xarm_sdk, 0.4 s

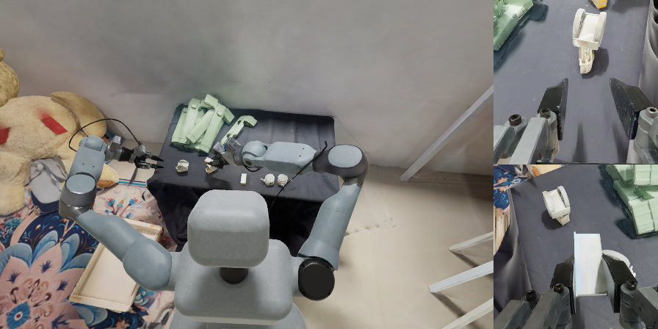R 539 162 114, 31 68 -66, 91 -41 1, 24. L 543 405 76, 16 -79 -60, -98 -20 0, 37. Camera -165 -42 1115, 57 3 -82, 4 -100 0
right.set_servo_cartesian([538.6, 161.9, 114.2, 179.2, -48.9, 66.4])
right.set_gripper_position(197)
left.set_servo_cartesian([543.0, 404.7, 75.9, 179.9, -53.4, -78.2])
left.set_gripper_position(314)

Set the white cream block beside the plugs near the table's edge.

right.set_servo_cartesian([508.1, 220.2, 102.8, 179.6, -48.7, 61.1])
right.set_gripper_position(0)
left.set_servo_cartesian([543.0, 404.7, 76.0, 179.9, -53.4, -78.2])
left.set_gripper_position(321)
